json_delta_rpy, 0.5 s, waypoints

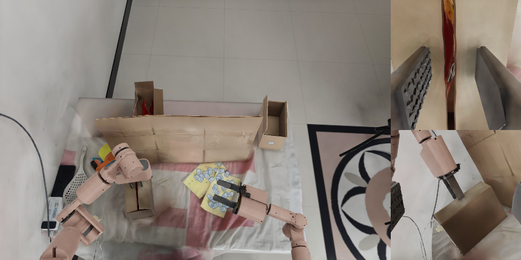R 412 -42 253, 31 95 11, 84 -22 -49, 82. L 457 297 167, 0 1 -100, 19 -98 -1, 31. Camera 26 38 1398, 49 1 -87, 3 -100 0

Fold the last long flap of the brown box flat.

{"right": {"position": {"x": 0.1, "y": 0.1, "z": 0.1}}, "left": {"position": {"x": -0.2, "y": 1.7, "z": -4.8}, "rotation": {"roll": 0.1, "pitch": -0.1, "yaw": 0.1}, "grip": 0.39}}
